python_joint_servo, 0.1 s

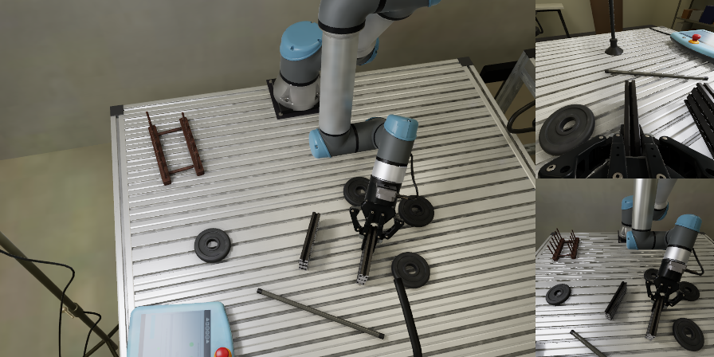R joints 89 -59 136 -208 -110 -160, 551 35 35, 62 -35 -71, -48 -88 1, 22. Camera 997 -316 1126, -53 12 -84, 22 98 0
arm.servo_j([1.558, -1.027, 2.365, -3.635, -1.917, -2.792])
arm.gripper.move(0.022)

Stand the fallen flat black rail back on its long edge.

arm.servo_j([1.558, -1.023, 2.364, -3.644, -1.918, -2.783])
arm.gripper.move(0.050)
